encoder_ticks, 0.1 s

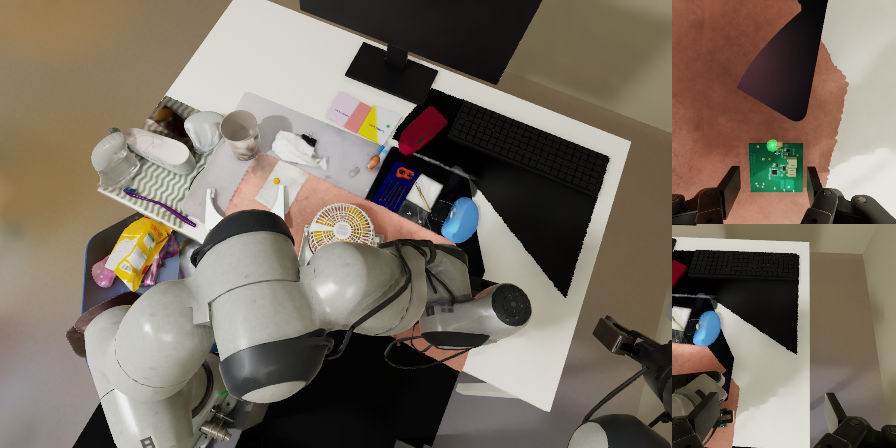R joints -7 -65 -6 -161 -1 126 -10, 353 -367 406, 52 -2 -86, -1 -100 2, 88. L joints -39 32 -17 -116 13 146 -71, 325 -190 23, -2 0 -100, 11 -99 0, 59. Camera 115 20 1102, 31 13 -94, 38 -92 0
1969,1310,1979,214,2033,3487,1932,88,1600,2412,1854,723,2193,3704,1237,59

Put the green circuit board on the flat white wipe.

1969,1310,1979,214,2033,3487,1932,88,1579,2430,1873,733,2216,3716,1217,59
